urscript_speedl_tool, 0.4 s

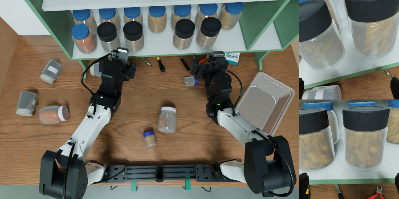R 220 661 431, -5 9 99, 100 3 4, 92. L -134 653 419, 0 35 94, 97 23 -9, 91. Camera 916, -2 94 35, 100 2 0

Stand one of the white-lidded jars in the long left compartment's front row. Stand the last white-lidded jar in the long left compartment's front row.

speedl(in_tool([-0.064, -0.059, -0.080, -0.05, -0.60, 0.06]), a=5) # right
rq_move(0) # right
speedl(in_tool([-0.105, -0.086, -0.039, -0.31, -0.52, 0.45]), a=5) # left
rq_move(0) # left
